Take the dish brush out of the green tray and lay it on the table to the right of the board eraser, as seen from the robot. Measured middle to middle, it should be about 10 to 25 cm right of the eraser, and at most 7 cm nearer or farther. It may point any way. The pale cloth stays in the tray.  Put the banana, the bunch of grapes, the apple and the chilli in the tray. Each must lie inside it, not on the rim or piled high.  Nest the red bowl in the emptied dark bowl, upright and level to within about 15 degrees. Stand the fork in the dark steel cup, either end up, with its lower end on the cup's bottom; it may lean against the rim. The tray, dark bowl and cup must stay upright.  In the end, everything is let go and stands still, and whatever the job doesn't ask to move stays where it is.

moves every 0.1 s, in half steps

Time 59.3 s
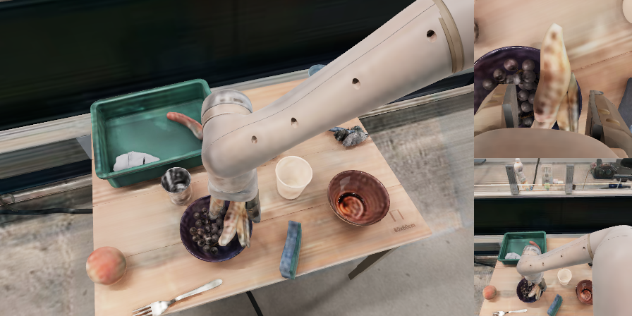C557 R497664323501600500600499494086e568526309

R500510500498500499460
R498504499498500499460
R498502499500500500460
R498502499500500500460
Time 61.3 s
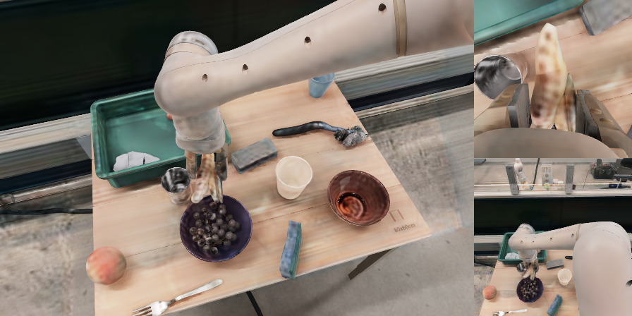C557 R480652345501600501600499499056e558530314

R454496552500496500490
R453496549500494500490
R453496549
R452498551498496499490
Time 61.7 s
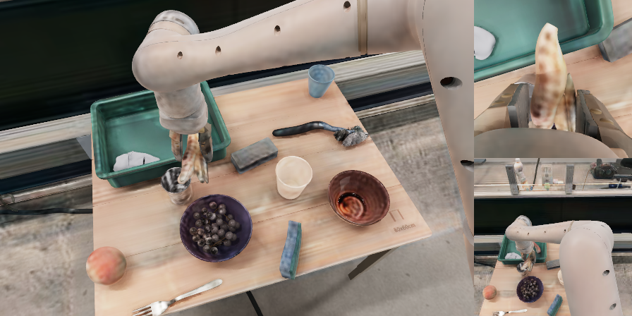C557 R472651356501600501600499502056e550535318

R454500552
R452502551500496500490
R452504551
R453506549500496500490
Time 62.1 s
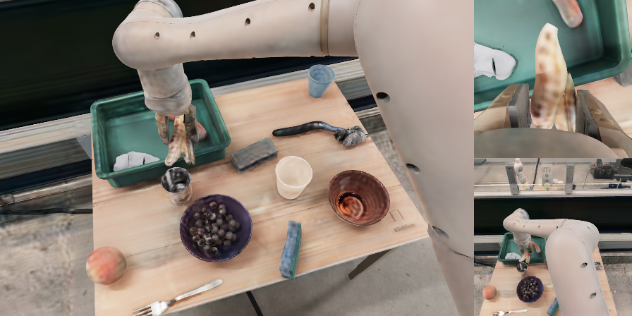C557 R463650368501600502600499505056e540541322

R455510550
R455512550500496500490
R453516549500494500490
R453520549
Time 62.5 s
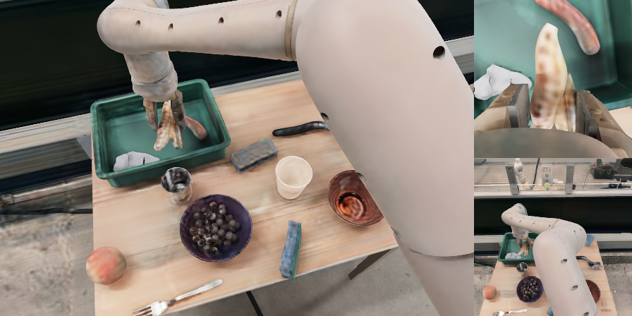C557 R454651379500600502600499508056e530550325

R455526548498496499490
R455532548498494499490
R456536546
R457538544501496498490
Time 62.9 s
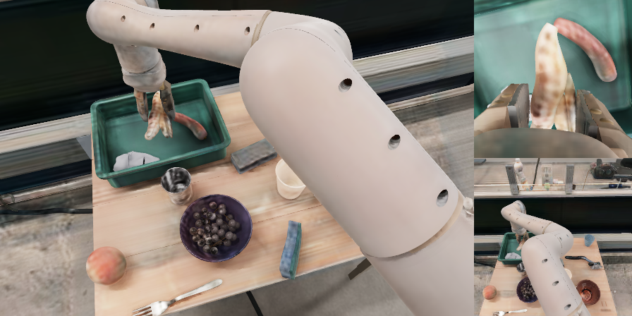C557 R446655390500600502599500511056e518563327

R463550535
R469562529498496499490
R484568514
R495566503e481534501
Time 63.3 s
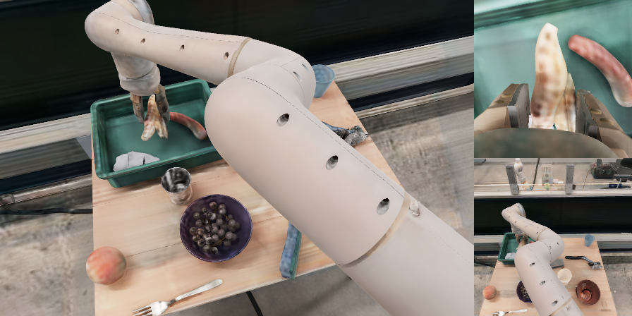C557 R441665395500600501599500513056e509577328

R501552498e490514499
R504528501
R501524498
R501524498
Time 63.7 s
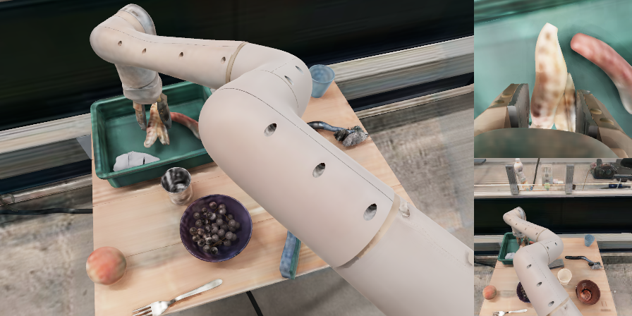C557 R441672395500600501599500513056e507579328

R500524500
R502520501
R502518501
R500516500
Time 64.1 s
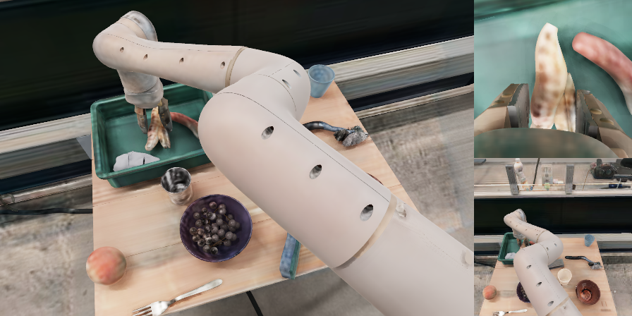C557 R441675395500600501599500513056e507581328

R500516500
R502516499
R502510501500500500516e498496499
R502504501500500500516
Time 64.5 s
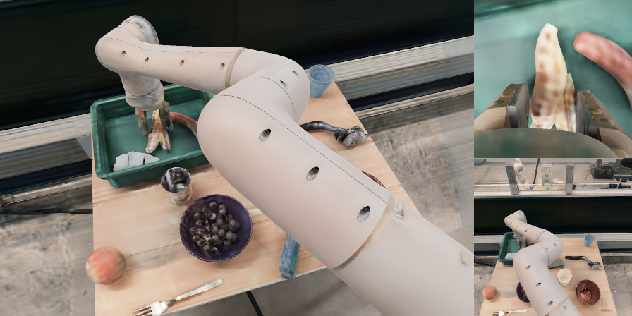C557 R441677395500600501599500513063e507581328

R502502501502500499514
hold
hold
hold
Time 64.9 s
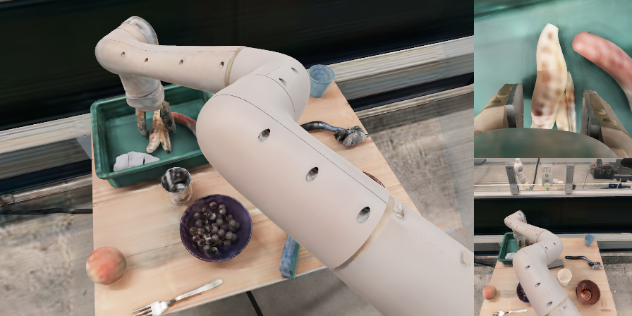C557 R441678395500600502599499513071e507580328

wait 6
R500472500500496500500
R500442500500494500500
R504436493500482500500
R508448486500468500500
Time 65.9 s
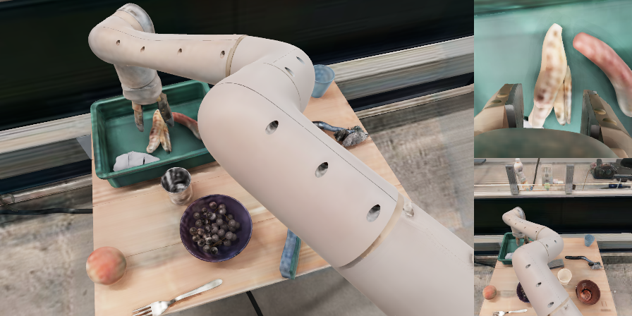C557 R441669393501600502597499524071e509573327

R523458469500468500500
R537458458499472502500
R543456452499478502500
R543456456502482501500
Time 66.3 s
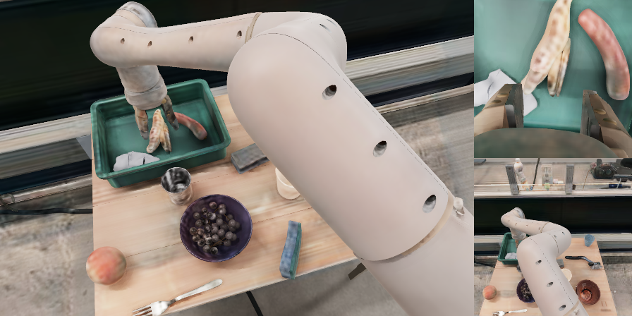C557 R447663383501600502590499543071e517558325

R545460452500484500500
R543462452499484502500
R545466452501486502496
R547466453502488501500
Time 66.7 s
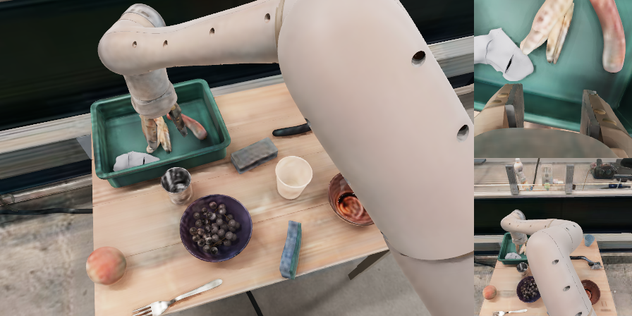C557 R455658371500600501585499553069e528546323

R545466450500488500500
R543468450500486500500
R545472450500482500500
R545474450502480501500
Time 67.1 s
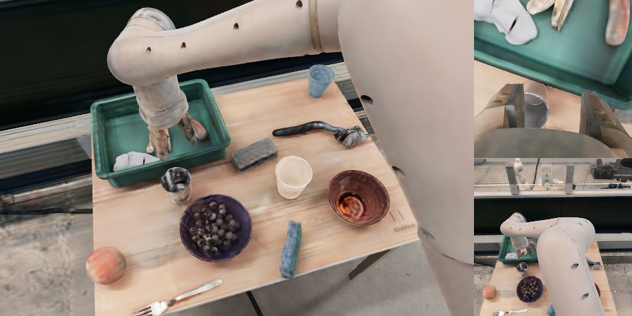C557 R463653360501600501577499564068e538536319

R545478450502480501500
R546480448500480500500
R548484449500480500495
R548488449500480500495
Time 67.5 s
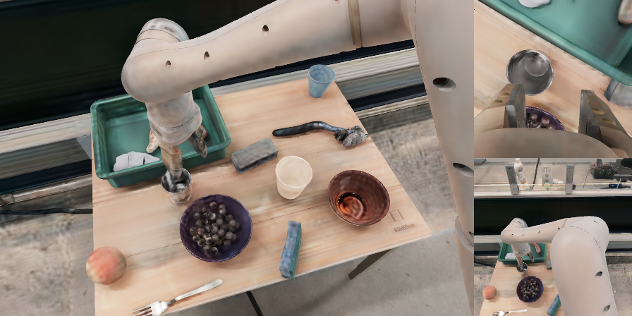C557 R472651348501600501566499575065e547529314

R548492447500478500500
R546496447502478501500
R546502447502478501500
R546504447500476500500
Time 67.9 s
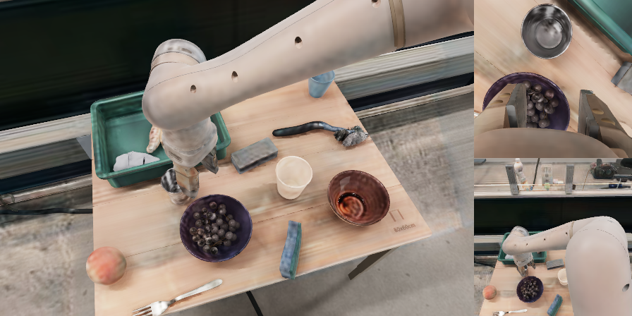C557 R480651335500600502552499586064e555524310

R546510448500476500500
R545514450500478500500
R542518454500480500500
R536518462500484500500
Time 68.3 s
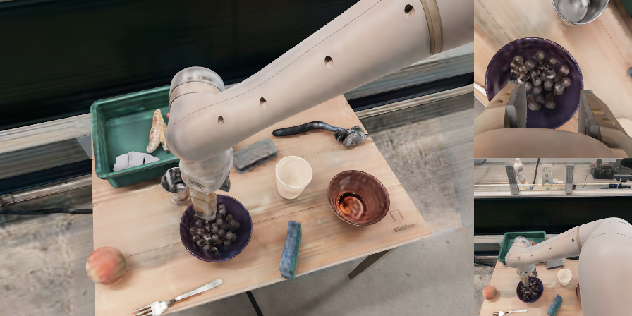C557 R488655325500600501537499593064e561521307

R529516471501486498500
R519508485501492498500
R514508487500494500500e515504500
R514510487500494500500e514506502
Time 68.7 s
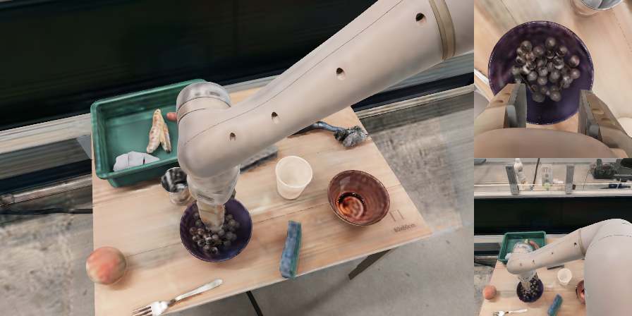C557 R490656321500600502530498595064e563521306

R516514486498494499500
R514512487
R511510489500496500500
R511508491
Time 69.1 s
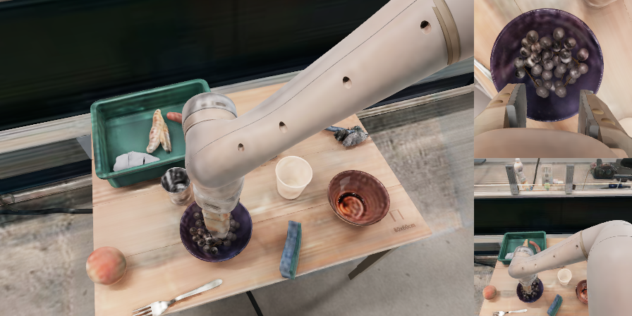C557 R493659318500600502526498596064e564522306

R510508493500496500500
R510508493500496500500
R508504494
R504502499
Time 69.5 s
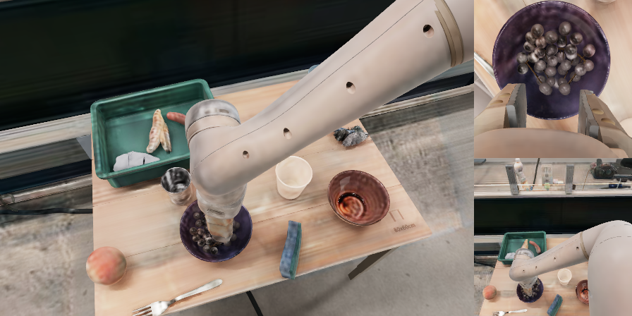C557 R494660316500600502524498597064e564522306

hold
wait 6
R502514501
R502526499
R504530495
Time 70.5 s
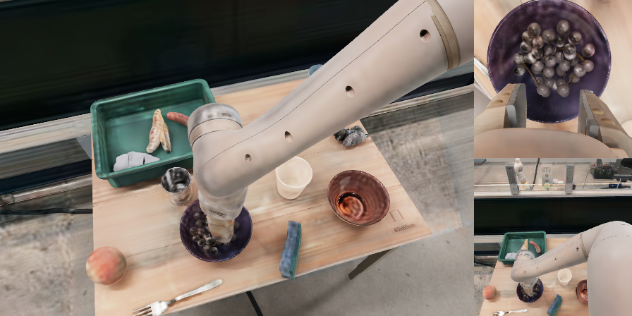C557 R494663317500600502525498597064e564523307

R501526496
R499520496
R501518496
R501516498
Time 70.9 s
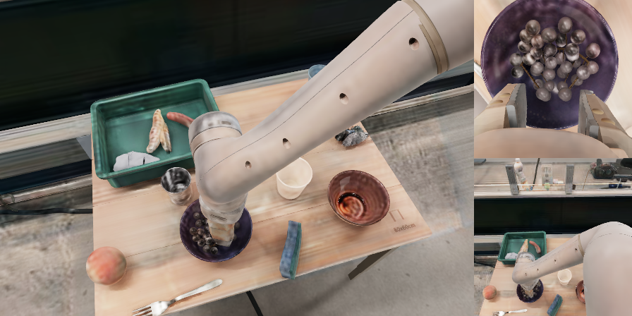C557 R495666317500600502525498597064e562525309

R501516498
R499516496
R499514496
R499508498498498499460
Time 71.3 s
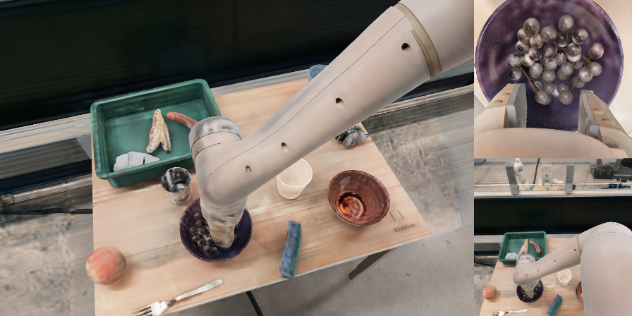C557 R495669316500600502524498597057e561526310

R499502498500498500460
R499500498500500500460
R499500498500498500460
R499500498500498500460
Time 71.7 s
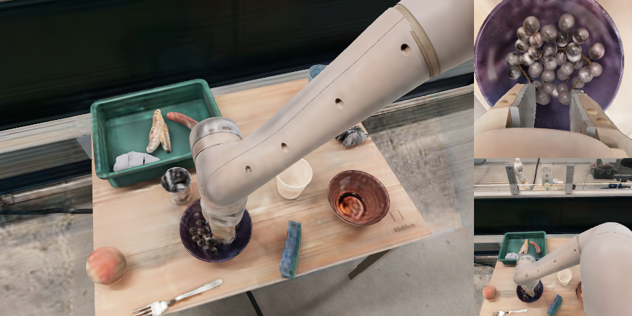C557 R495669317500600502524499597041e561526310

R499500498500500500460
hold
hold
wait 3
R500468500
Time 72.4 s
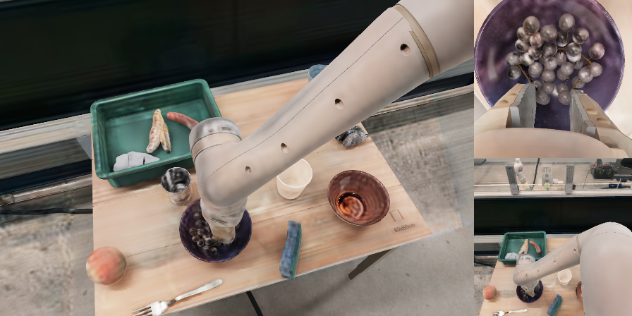C557 R495669316500600501524499597041e561525310

R500438500
R487418515502506501490
R480412528501512502490
R464432540501518502490
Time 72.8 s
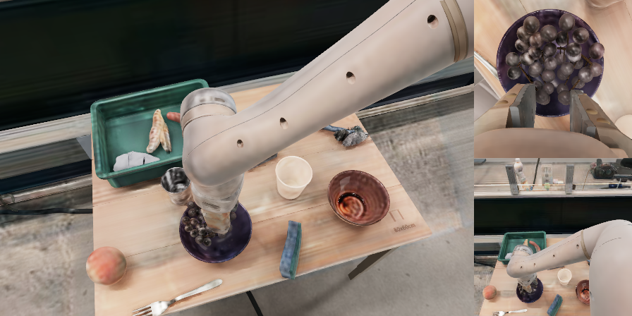C557 R492654318500600501528499596041e564520305

R459454551503524503490
R453468547501526502490
R452470545499528502490
R450476546499528502490
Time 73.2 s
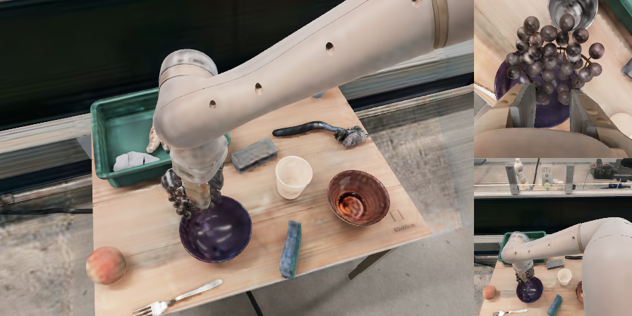C557 R482647328499600502546499589041e561521306

R447482547501526502490
R447490547501526502490
R447494549499526502490
R449500550500524500490
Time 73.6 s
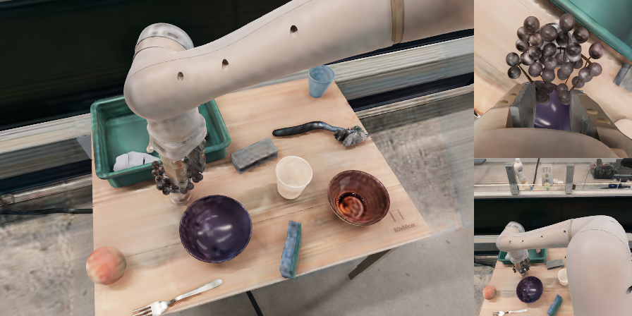C557 R472644338498600503562499578041e553524310

R447502549500522500490
R445506547499520502490
R447508547499520502490
R449512548500520500490
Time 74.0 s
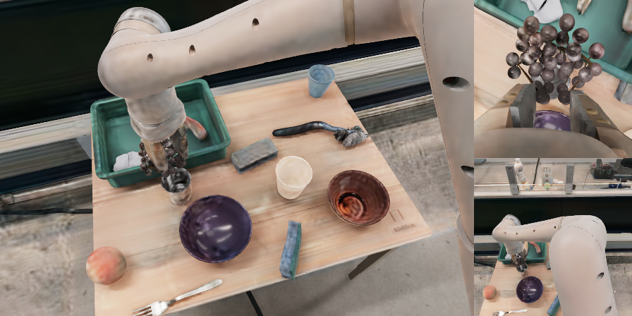C557 R461644348497600504574500568041e544529314

R447514547500520500490
R447514547499518502490e452544524
R447514547499518502490e452544524
R451516549500522500490
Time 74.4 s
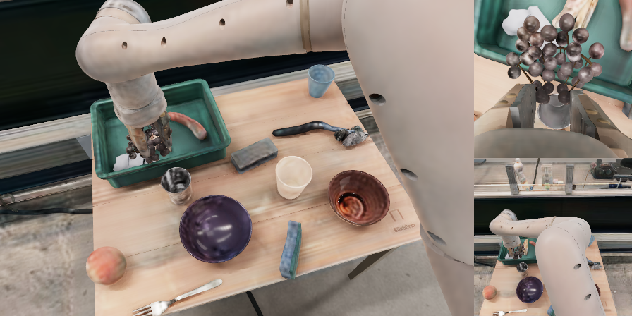C557 R450646358496600504582501557041e534537318

R449518548500522500490
R447518547500522500490
R447518547500524500490
R447518547499524502490
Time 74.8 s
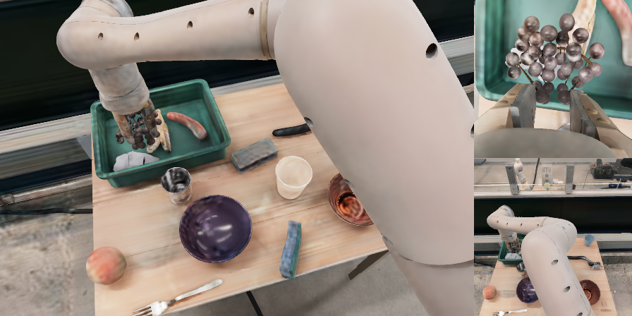C557 R440648368496600505591501542041e523545320

R448518546499524502490
R449518548500526500490
R448520546500528500490
R448522546500526500490
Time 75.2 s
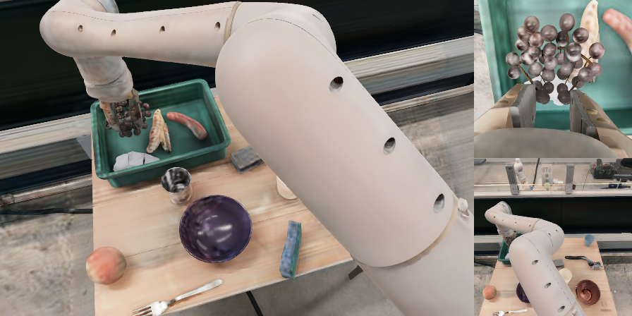C557 R430650377496600506597503525041e512554322

R450524546500522500490
R455538541502520501490
R460554532502518501490
R479562517500510500490
